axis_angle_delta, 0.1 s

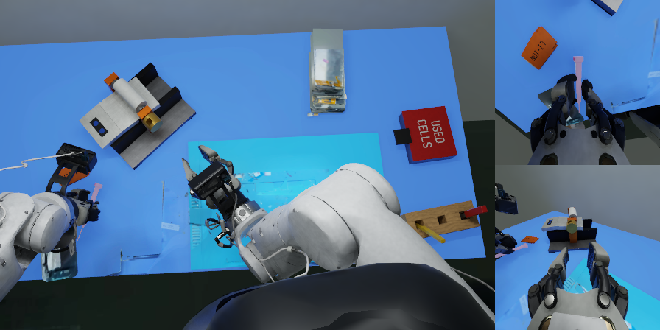R 459 86 108, 88 47 -6, 48 -88 0, 36. L 414 321 40, 26 -12 -96, -46 -89 -2, 9. Camera 191 26 1005, 25 -5 -97, -19 -98 0

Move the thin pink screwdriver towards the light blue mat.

right position: 0.0 0.0 0.0; rotation: 0.58 0.74 0.33 0.1; gripper: 3.5
left position: -1.8 -2.1 -0.2; rotation: 0.00 0.00 -1.00 6.0; gripper: 0.0
